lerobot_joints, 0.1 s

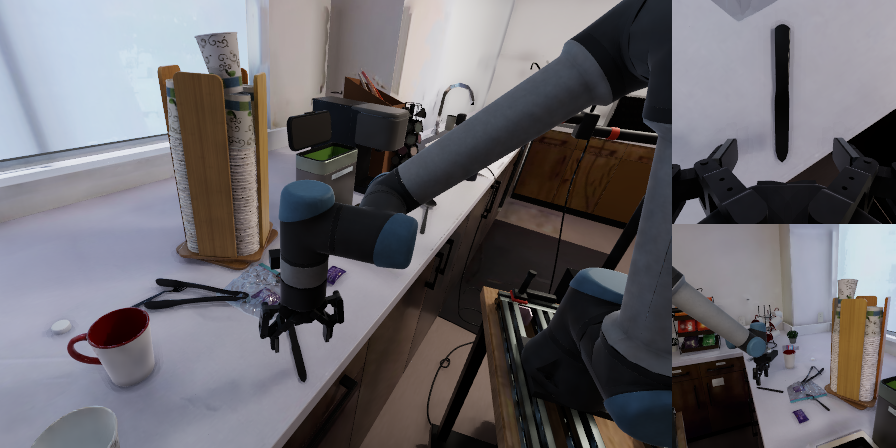R joints -178 -74 119 -135 -90 56, 487 152 58, -1 0 -100, -81 -58 1, 85. Camera 339 538 536, 23 -84 -48, -95 -30 8
{"j1.pos": -177.8, "j2.pos": -74.0, "j3.pos": 119.1, "j4.pos": -134.8, "j5.pos": -90.0, "j6.pos": 56.4, "grip.pos": 100}

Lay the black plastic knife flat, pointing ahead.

{"j1.pos": -180.5, "j2.pos": -71.0, "j3.pos": 118.1, "j4.pos": -137.2, "j5.pos": -89.9, "j6.pos": 54.0, "grip.pos": 53}
